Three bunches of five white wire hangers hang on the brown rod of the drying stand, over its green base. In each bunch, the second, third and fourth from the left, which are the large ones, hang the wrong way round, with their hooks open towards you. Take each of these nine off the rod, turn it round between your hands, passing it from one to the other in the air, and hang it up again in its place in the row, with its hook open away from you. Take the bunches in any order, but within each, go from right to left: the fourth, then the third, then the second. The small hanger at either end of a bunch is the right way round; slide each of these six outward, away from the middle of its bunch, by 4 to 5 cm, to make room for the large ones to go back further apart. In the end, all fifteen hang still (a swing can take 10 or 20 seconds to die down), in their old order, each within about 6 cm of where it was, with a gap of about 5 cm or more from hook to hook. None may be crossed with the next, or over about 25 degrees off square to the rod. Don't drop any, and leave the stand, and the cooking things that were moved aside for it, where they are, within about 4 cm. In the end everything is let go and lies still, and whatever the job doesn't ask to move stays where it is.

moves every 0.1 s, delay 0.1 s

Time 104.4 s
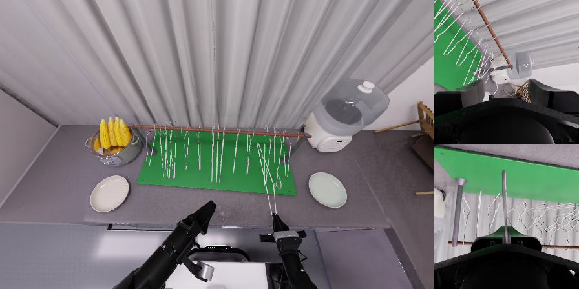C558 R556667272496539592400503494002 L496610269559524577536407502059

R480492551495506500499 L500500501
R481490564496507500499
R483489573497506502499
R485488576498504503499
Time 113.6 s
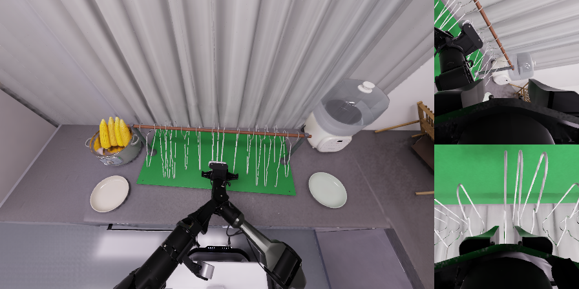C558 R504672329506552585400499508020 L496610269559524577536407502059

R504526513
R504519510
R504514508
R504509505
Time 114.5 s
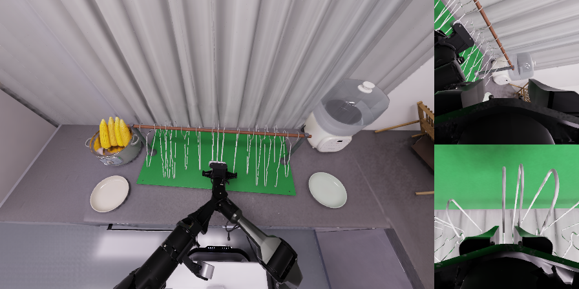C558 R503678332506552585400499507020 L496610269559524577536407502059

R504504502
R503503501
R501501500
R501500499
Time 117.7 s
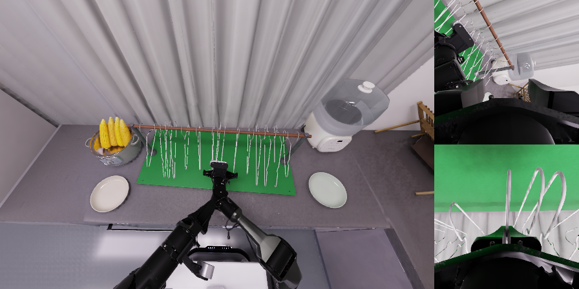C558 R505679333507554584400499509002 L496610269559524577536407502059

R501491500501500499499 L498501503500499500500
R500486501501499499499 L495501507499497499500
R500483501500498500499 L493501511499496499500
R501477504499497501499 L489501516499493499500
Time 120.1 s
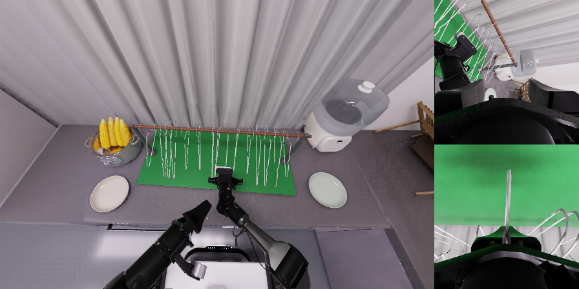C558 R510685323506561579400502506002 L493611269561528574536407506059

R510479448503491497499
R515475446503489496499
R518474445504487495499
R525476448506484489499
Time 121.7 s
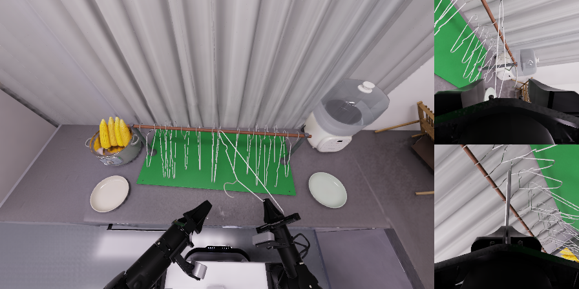C558 R543638280475502597449585485002 L493611269561528574536407506059

R481485510511493483499
R484494509506495489499
R486500509502496493499
R488506509498498496499
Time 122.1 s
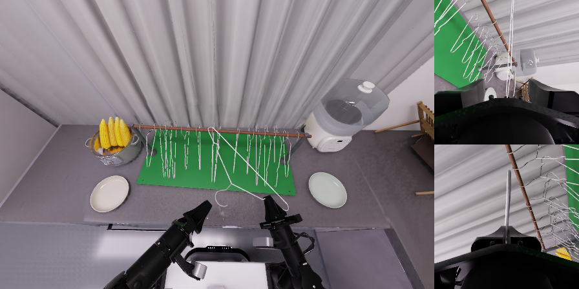C558 R542631280470492595461592495002 L493611269561528574536407506059

R489509510496499497499
R490510511496499498499
R490512511495499499499
R490512511494499500499
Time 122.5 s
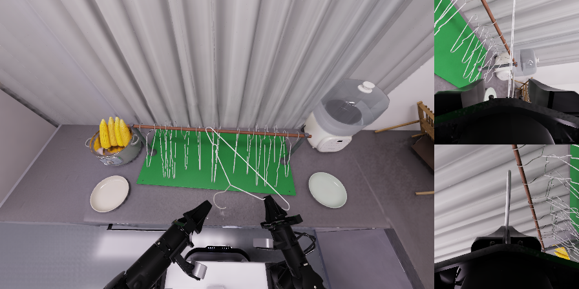C558 R541630280469491594464593497002 L493611269561528574536407506059

R490513511494499500499
R492510509495500500499
R493509507496500500499
R496506504
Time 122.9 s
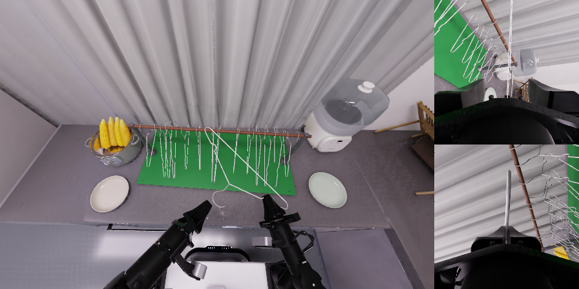C558 R540631281468493595463593495002 L493611269561528574536407506059

R499503502
hold
hold
hold
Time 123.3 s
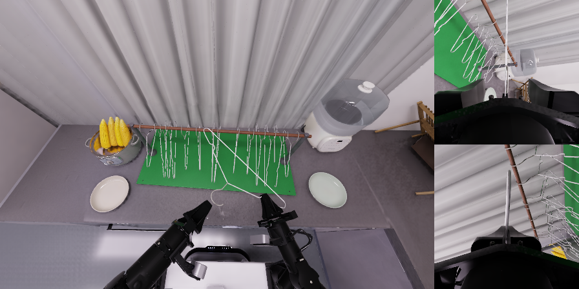C558 R539632282468495595463593493002 L493611269561528574536407506059

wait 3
L502501502
L503502504
L508505511501499501500
L512508518501498502500
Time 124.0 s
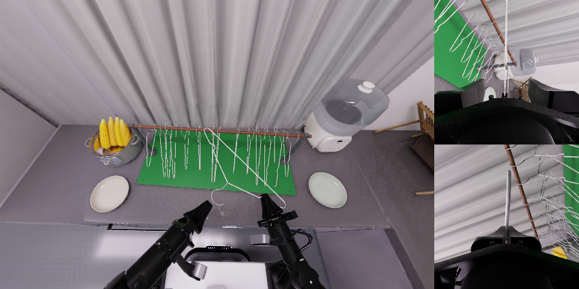C558 R539632282468495595463593493002 L494611269562528573536407505059

L518511526501498503500
L521513530501498502500
L521510528
L518505525
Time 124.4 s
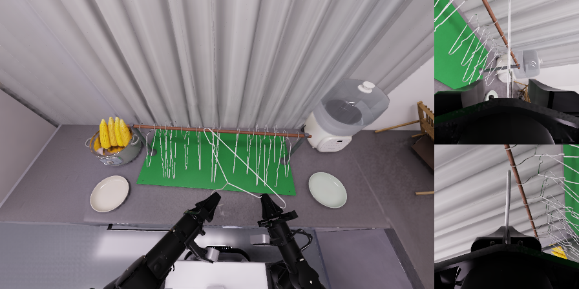C558 R539632282468495595463593493002 L501617277560530575538408506059

L511501518501500500466
L505496512501500499466
L499492506502500498460
L497490502502500498471
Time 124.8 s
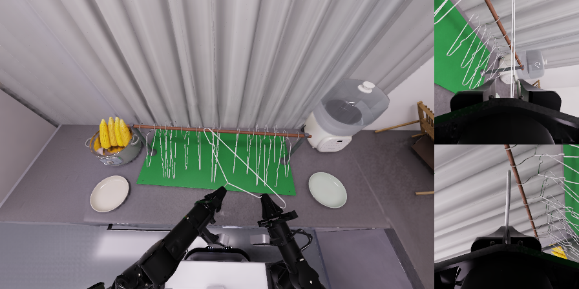C558 R539632282468495595463593493002 L505619282560531574540408506022

L495493501501499499485
L495496501
L495496500
L495496501
L495496500
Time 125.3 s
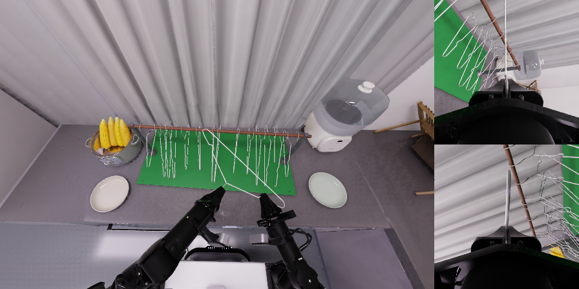C558 R539633283468496594464593492002 L505618282560529574539408505002

L496496500
L496496500
L497496500
L497497500
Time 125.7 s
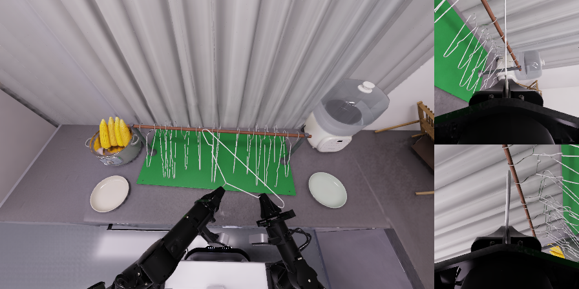C558 R538633283467496594464593492002 L505618282560530575539408506002

L497497500
L498497500
L498497500
L498498500
L498497500
L498498500
L498498500
L498498500
L498498500
L499498500
L499498500
L499498500
L499498500
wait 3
R500500500500500500540
R500500500500500500540
R499500498501500499540
R498499497501499499528 L506506499
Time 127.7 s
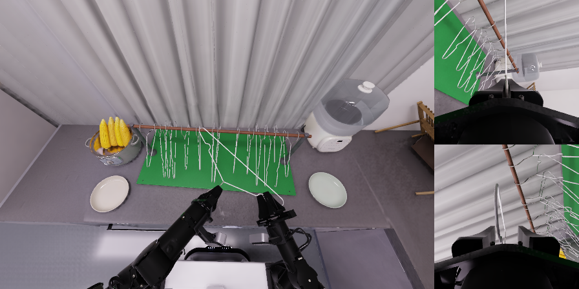C558 R539633283469495595463592492046 L503615282559528576536407506002

R497499492501499499514 L507508500
R494500488500498498505 L506508500
R493500484 L506507501
R493500482 L505507501
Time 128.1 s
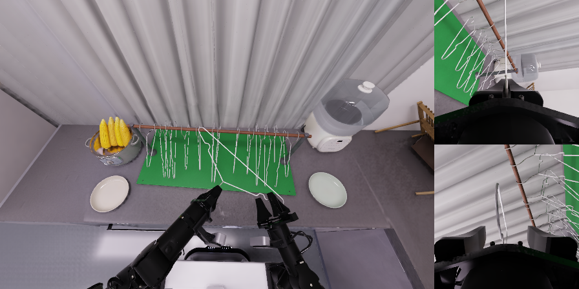C558 R539632280468495595462592492060 L503615282559528576537407506002

R494499481 L504506501
R495497481 L503504500
R495497485502500497500 L502501499
R495497488502500497500
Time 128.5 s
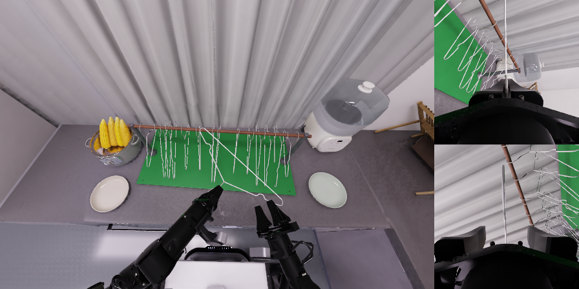C558 R538632273468497595461591490060 L504617283559529575539408506002

R496495492503500497500 L501499499495498493499
R494496495504500496500 L501499499489496486499
R494495497505499496500 L500500500477490471499
R494495498505499496500 L500500500468485459499
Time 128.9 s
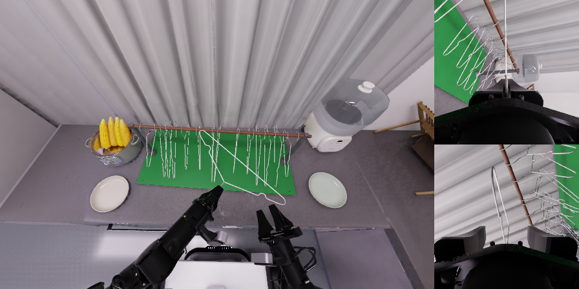C558 R539632271469498595460591489060 L504617283558530576527405516002

R493495499505499496500 L499499500459481449499
R493496499505499496500 L499499500455479444499
R493495499505498496500 L498498500454479442499
R493497499504498496500 L499498500453478440499
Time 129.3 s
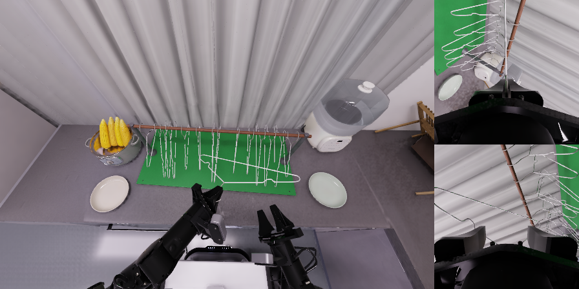C558 R539631271470496595460591492060 L503618283557531576466425557002

R493500499502498497500 L499498500453478440499
R494502500501499497500 L499499499452478440499
R495503500 L499499499453478441499
R496503500 L499499499453478441499
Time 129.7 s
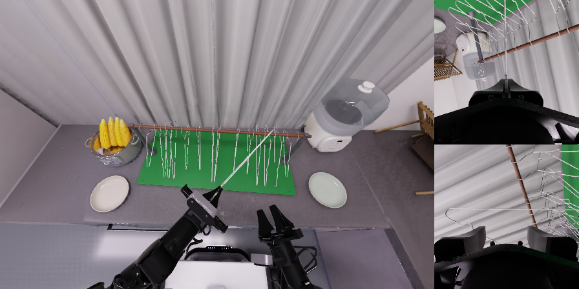C558 R538630271469494595462592493060 L503618284557533575421499561002

R498502500 L499499499454478442499
L500498499454479443499
L500498499459481448499
L499498499463483453499
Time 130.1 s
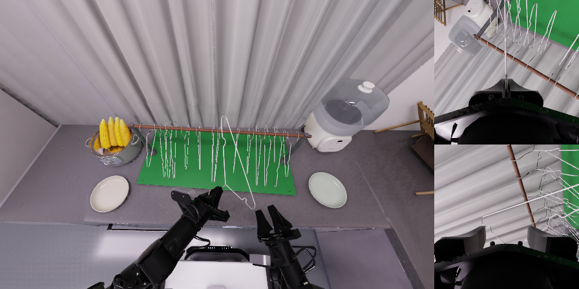C558 R537630271468494595463593493060 L503619283558534574428564527002

R500501501 L499497500473487466499
R500501502 L499497500481491476499
R499503504499500502500 L498497500491495487499
R499504506 L498497500496497494499
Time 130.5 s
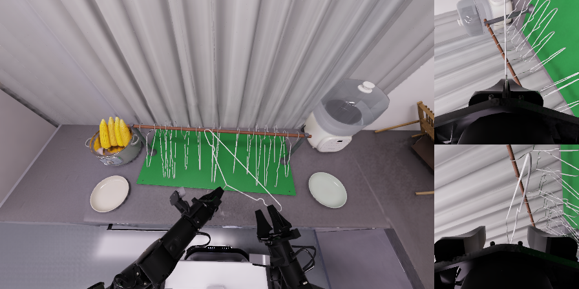C558 R537631271468495595463593493060 L503619283559534573458590492002

R499505510498500503500 L498497500
R500505512498500504500 L498497500
R501504514498500504500 L498497501
R502504515499500503500 L497497501
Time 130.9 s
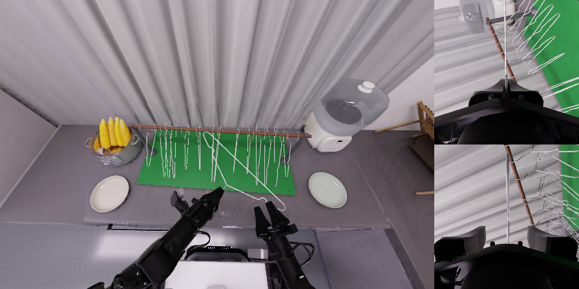C558 R537632275469495595462592493060 L504619283559534573461591490002

R503503515 L497497501
R504502514 L498497501
R504500512499499503500 L498497501
R504500510499499504500 L498498500
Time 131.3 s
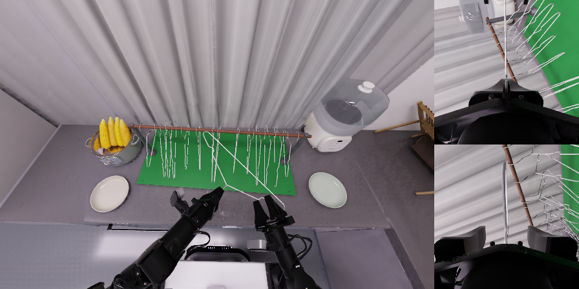C558 R537634280469495595463593493060 L503619283559534573460591491002

R504499506499500504500
R504498504499500504500
R504498501498501504460
R506497500498501505460
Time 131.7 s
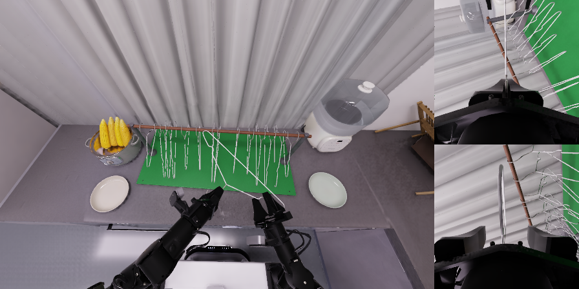C558 R536634282467495594464593493053 L503619283559533573460591491002

R506497500498501505460
R506496499498501506474
R505496499499501505488
R504497499500501503500 L501498500
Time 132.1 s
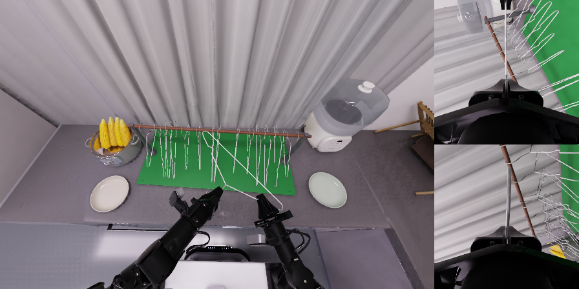C558 R537634282467496594462592491002 L503619283558534573459590491002

R503498500 L501498500
R503499500 L500498500
R502499500 L500498500
R502499500 L501498500
R502499500 L501498500
R502500501
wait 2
